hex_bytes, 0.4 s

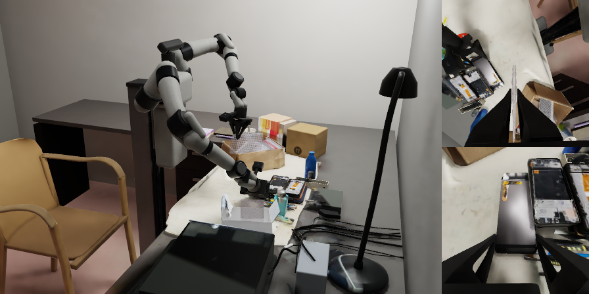R 157 819 1658, 24 71 66, 94 0 -34, 72. L 72 610 1805, -12 98 -12, -68 1 73, 10. Camera 846, 0 34 94, 100 0 0

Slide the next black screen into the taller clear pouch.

81370D73C832813843A5E800800800800800800FFF
